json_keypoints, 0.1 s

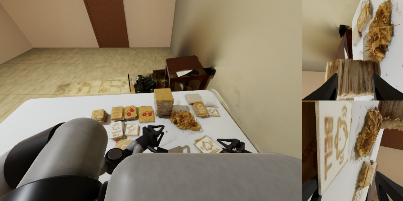R 279 -292 50, 68 57 -46, 35 30 89, 60. L 315 9 136, 63 -75 -20, -31 0 -95, 39. Base. Camera 66 59 603, 69 0 -72, 0 -100 0
{"right": {"points": [198.0, -360.1, 105.4, 265.5, -303.8, 14.5, 293.5, -279.8, 85.0]}, "left": {"points": [239.9, 99.4, 160.7, 305.8, 9.0, 108.2, 324.2, 9.1, 164.7]}, "base": [0.0, 0.0, 0.000]}

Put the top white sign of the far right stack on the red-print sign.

{"right": {"points": [194.7, -362.3, 102.3, 262.2, -305.9, 11.3, 290.5, -282.0, 82.6]}, "left": {"points": [240.2, 99.4, 161.0, 306.0, 9.0, 108.1, 324.6, 9.0, 165.4]}}
